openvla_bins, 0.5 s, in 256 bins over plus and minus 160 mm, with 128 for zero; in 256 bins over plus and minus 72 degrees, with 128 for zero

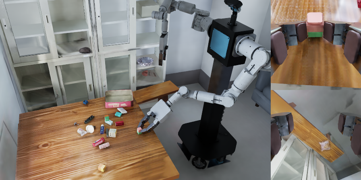R 260 -274 2415, 0 82 57, -38 53 -76, 101. L 42 310 1929, -71 69 9, -38 -50 78, 36. Base. Camera 1367, 0 -83 -56

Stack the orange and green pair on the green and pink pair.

128 128 128 128 128 128 255 142 119 127 128 128 128 185 128 128 128
